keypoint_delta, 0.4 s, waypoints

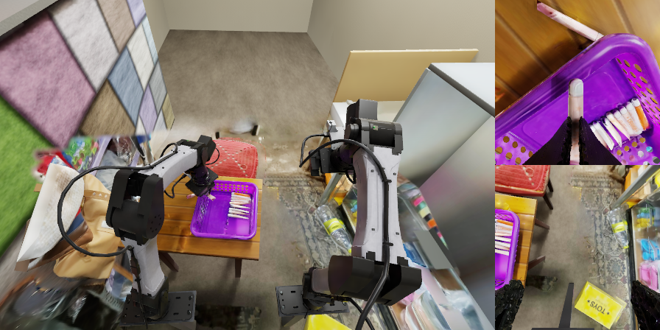R 236 503 413, -2 90 43, 100 1 4, 94. L -147 725 472, 5 100 6, 65 -7 76, 8. Camera 810, 1 76 64, 100 -1 0

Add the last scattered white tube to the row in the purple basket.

R500500500 L612529437450500496473496497
